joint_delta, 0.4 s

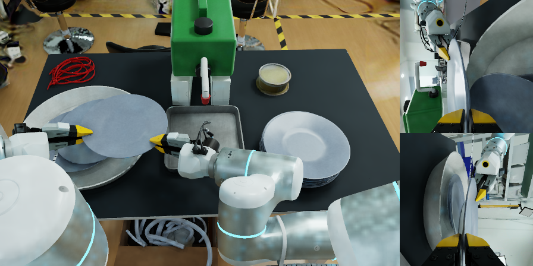R joints -36 67 -73 122 -26 114 -116, 628 143 104, 36 91 -23, 13 20 97, 3. L joints 86 103 44 112 14 44 128, 655 329 107, 38 -86 -34, -12 31 -94, 5. Camera 57 38 845, 63 -2 -78, -2 -100 1

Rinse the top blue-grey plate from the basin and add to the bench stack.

R460528519510472466523497 L490497506525508532495495
